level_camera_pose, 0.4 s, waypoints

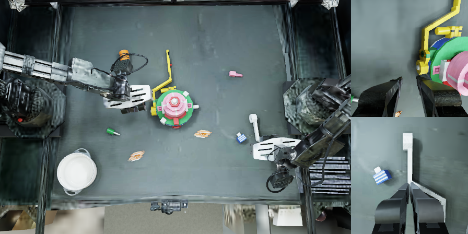R 282 939 155, -14 93 35, 99 12 10, 0. L -115 922 255, 28 96 2, 95 -28 10, 20. Camera 990, 0 97 24, 100 0 0
R571735289486593535599512510000 L471731314528596502595472510020

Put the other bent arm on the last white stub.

R571736290487592536599511508000 L471730314529596503595471510020
